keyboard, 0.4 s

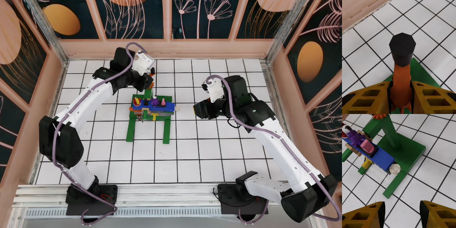R 113 699 433, -57 67 48, 78 25 58, 36. L -91 732 584, 47 70 54, 75 0 -66, 18. Camera 967, 1 87 49, 100 -1 0

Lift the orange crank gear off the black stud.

L> r5 i1 z11
